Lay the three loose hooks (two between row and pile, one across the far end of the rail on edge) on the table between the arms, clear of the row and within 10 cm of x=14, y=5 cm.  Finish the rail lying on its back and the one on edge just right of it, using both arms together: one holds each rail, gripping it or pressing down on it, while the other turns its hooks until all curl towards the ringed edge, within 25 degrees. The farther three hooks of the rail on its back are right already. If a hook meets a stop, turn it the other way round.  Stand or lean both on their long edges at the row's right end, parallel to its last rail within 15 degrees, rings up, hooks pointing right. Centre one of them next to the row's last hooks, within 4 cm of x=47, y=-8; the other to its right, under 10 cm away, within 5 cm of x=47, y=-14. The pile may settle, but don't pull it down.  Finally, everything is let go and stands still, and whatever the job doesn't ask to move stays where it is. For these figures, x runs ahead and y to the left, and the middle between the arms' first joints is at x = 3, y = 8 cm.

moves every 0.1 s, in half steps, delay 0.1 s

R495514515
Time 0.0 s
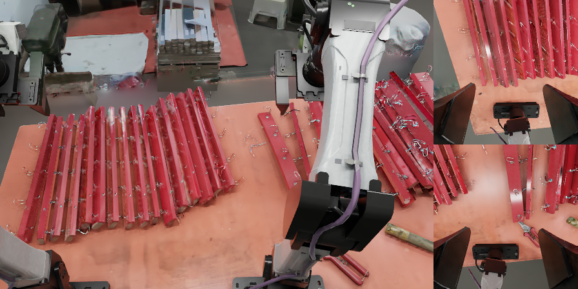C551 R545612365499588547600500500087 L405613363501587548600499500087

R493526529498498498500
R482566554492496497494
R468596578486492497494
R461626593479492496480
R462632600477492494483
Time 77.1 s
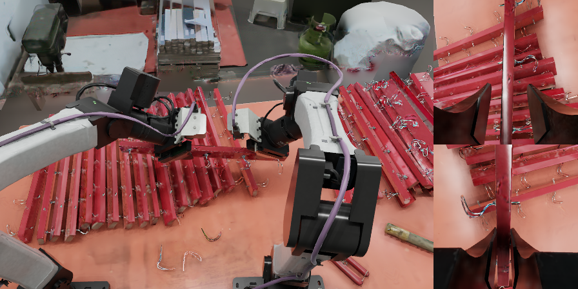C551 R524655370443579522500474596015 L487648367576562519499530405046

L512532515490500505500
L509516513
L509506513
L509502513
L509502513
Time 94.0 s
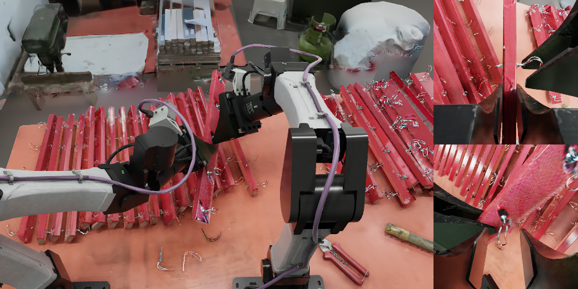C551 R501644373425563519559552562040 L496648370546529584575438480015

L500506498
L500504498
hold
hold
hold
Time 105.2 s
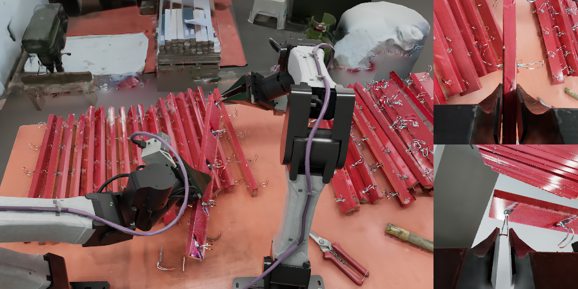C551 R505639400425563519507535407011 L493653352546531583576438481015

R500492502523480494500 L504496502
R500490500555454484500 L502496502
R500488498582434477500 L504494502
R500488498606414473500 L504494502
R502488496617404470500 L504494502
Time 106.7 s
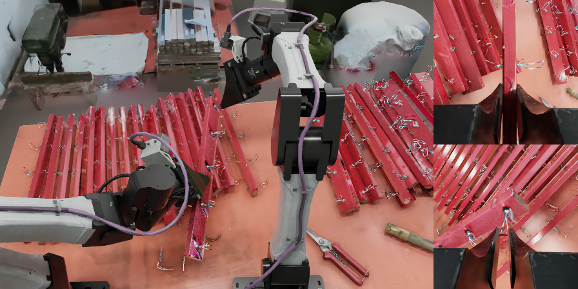C551 R504641399424562517540525588011 L493653352545532583577439482015

R510482503607418469500 L504490504
R508484503586436475500 L504490504
R506484501556458480530 L504492504
R506484501537476486530 L502494502
R506482501525486489519 L500500500
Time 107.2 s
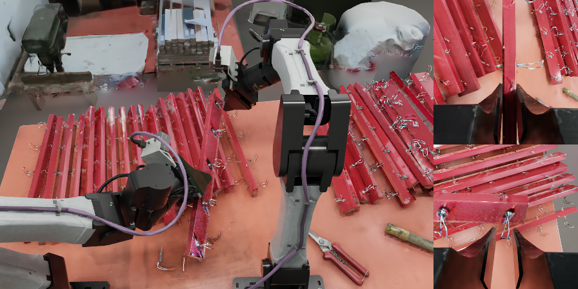C551 R504641399424563516505480598040 L495650353547527584574436479015

R508480499517494492500 L494518497495500509490
R508480497515496492500 L492522497493500511490
R508480497513498493500 L492522497495500511490
R506478497512498495500 L492520497495500511490
R504476500510500497500 L494516497495500509490
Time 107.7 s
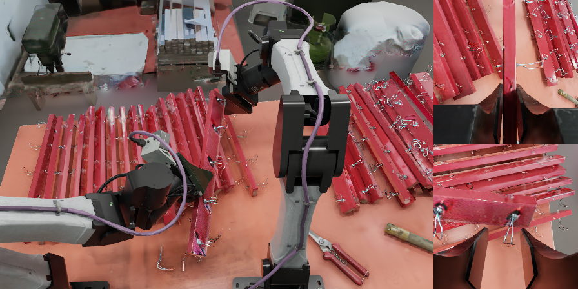C551 R505641399425564517501476597041 L494650353547527584574436479015

R502484502506500497500 L496512498497500506490
R502494502 L498506500
hold
hold
hold
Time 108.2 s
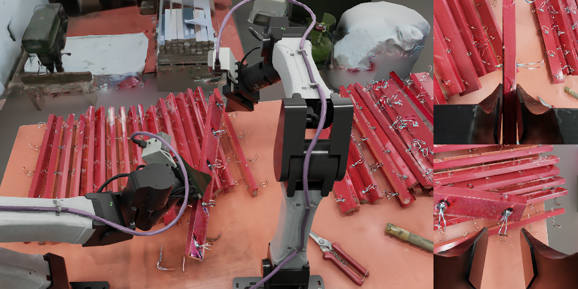C551 R505639398426564519501473596041 L494652352547530583576438480015

hold
hold
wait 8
R506498495
R513492489494500501500
R535480484494502501500
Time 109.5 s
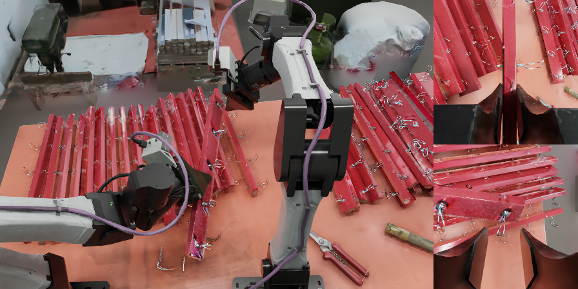C551 R505637399426564519501472596041 L494652352547531583576438480015

R554470480494506499500
R585482469485522495500
R606496459479536492500
R623508443471552489500 L507500509498498502490
R631512428464564486500 L512504521498496504490
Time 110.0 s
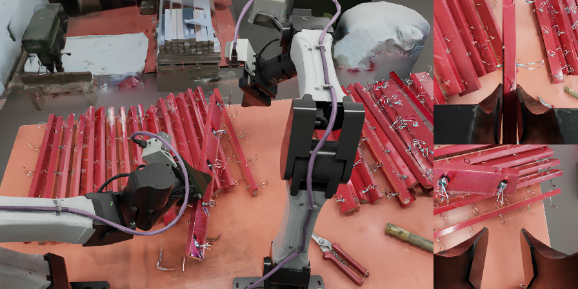C551 R518633397430567525511474596041 L494652352546531583576438480015

R632520418458572486500 L529508545495490511490
R634528418454578487500 L537514568492484517490
R634536416452580487500 L543518586490478521490
R634538416450580487500 L537526589489476525490
R634536414450580487500 L529534589489472529490
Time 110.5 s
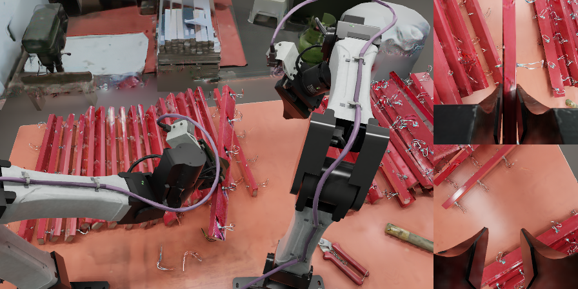C551 R548635386454580539555491583041 L507652365540535585580442486015

R634534412452582487500 L524538590487470532490
R632530412454582487500 L520540590485470532490
R632528414454582487500 L517540589485468532490
R632526416454582487500 L513544583485468532490
R635528422455582489500 L508548578485468532490
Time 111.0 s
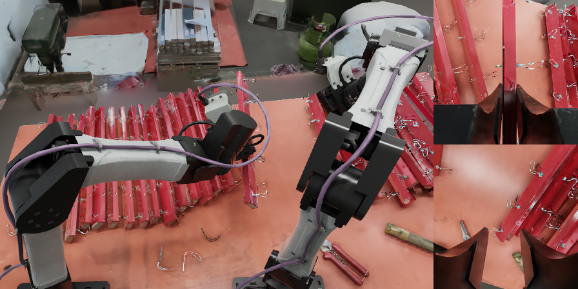C551 R574638372482591536588499547041 L521653385525543587588452498015

R625532427457576490500 L501554568485470530490
R611532430459570492500 L495558563487472530490
R581526443467554495500 L486562554487474528490
R555520454474540497500 L483564548489474527490
R528516465480526500500 L480564540489476525490
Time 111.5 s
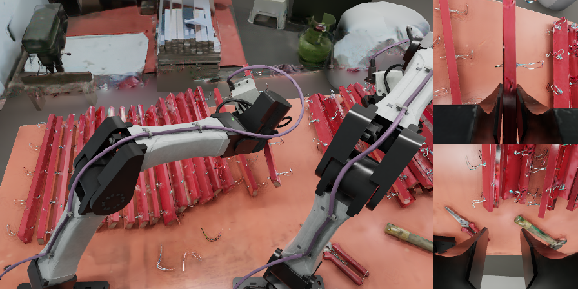C551 R595641364499597524599498511041 L531658398513548587591459508015

R515514472484516502500 L480564536489476525490
R508514477486512503500 L475560531490478523490
R508516479488510503500 L471556527490480523490
R506516479488508503500 L464552522492480523490
R506518481488508503500 L464548520492482521490
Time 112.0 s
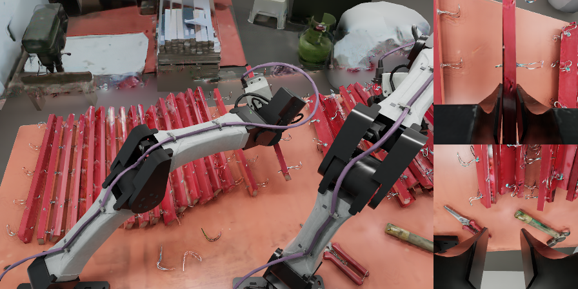C551 R596640363500598522600498506041 L536664405507550586592463514015

R506516483490506503500 L463544514494482519490
R503512488494504503500 L463540510494484519490
R501506492 L461536508494484517490
R498502496 L460532506496484517490
R496502496 L458532504496486517490
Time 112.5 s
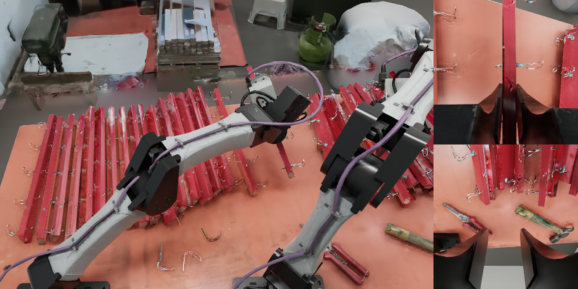C551 R597642361500598519600499504041 L538665407505551586592464516015

R496502498 L456532503496486517490
R496502498 L456532503495486515490
R496502498 L458532502495486515490
R496502498 L458532502495486515490
L462532502495488515490
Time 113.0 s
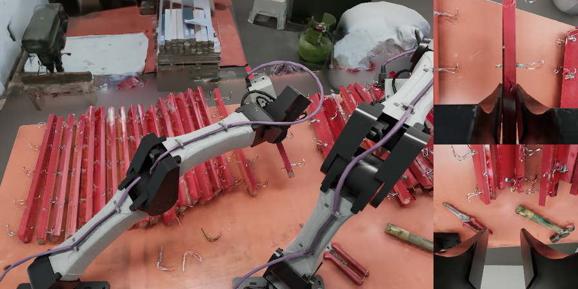C551 R596642361500598518600500504041 L536666408502551586592466518015

L472526501497492512490
L484516500497496508490
L494506497
hold
L504496500
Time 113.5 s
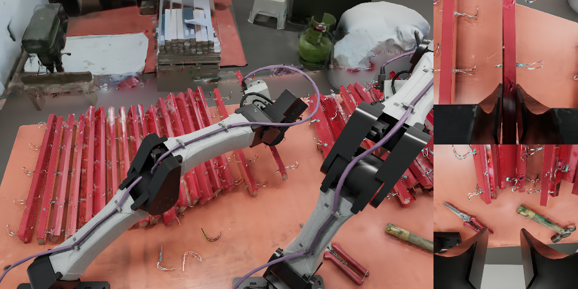C551 R596643361499598518600500504041 L532670408495553585593472523015

L504494500
L504494500
L504494500
L504494500
L504494500
L504494500
L504494500
L504494500
L504502500
L502510500
L500524500498500502490
L498540500496498504490
L496550500497498506490
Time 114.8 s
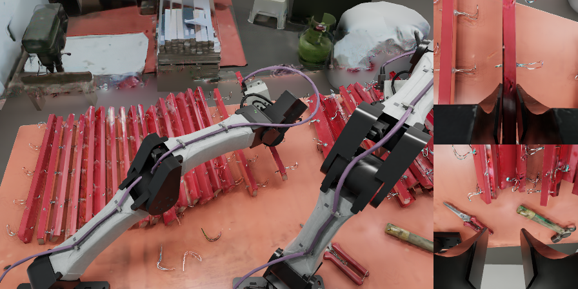C551 R596643361499598518600500504041 L532671408495553585593472523015

L494562499495498509490
L492564497495498511490
L492560497495498509490
L492554497495498509490
L494546497497498506490
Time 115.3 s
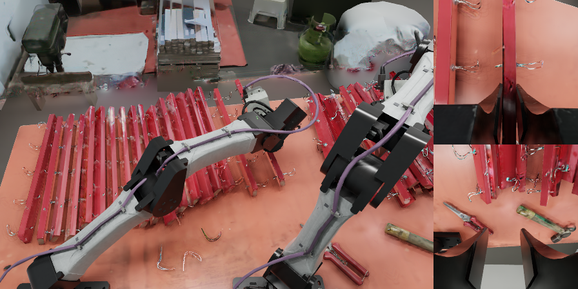C551 R596643361499598518600500504041 L531679408493555583594477524015

L494538499497498506490
L494528499
L496522498
L494516499
L494516499
